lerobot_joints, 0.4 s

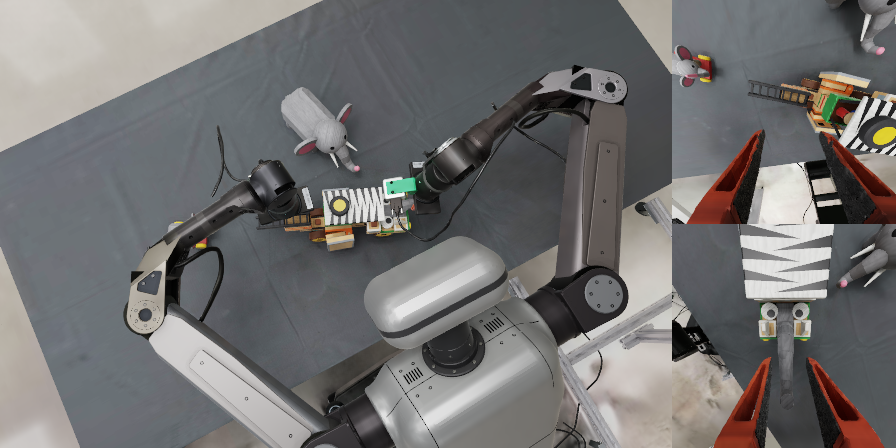R joints 46 138 -39 -4 -81 35, 313 -147 216, 8 17 -98, 91 -42 0, 36. L joints -48 155 -69 -4 88 -73, 410 111 233, 1 -2 -100, -22 -97 2, 57. Camera 151 139 1281, 18 -10 -98, -49 -87 0
{"right_j1.pos": 45.7, "right_j2.pos": 138.5, "right_j3.pos": -38.7, "right_j4.pos": -3.6, "right_j5.pos": -80.8, "right_j6.pos": 34.8, "right_grip.pos": 36, "left_j1.pos": -47.7, "left_j2.pos": 155.2, "left_j3.pos": -69.5, "left_j4.pos": -4.5, "left_j5.pos": 88.3, "left_j6.pos": -72.9, "left_grip.pos": 57}

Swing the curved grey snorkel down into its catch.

{"right_j1.pos": 45.3, "right_j2.pos": 139.1, "right_j3.pos": -38.7, "right_j4.pos": -4.1, "right_j5.pos": -81.1, "right_j6.pos": 35.4, "right_grip.pos": 37, "left_j1.pos": -47.5, "left_j2.pos": 154.9, "left_j3.pos": -69.5, "left_j4.pos": -4.8, "left_j5.pos": 87.9, "left_j6.pos": -72.9, "left_grip.pos": 59}
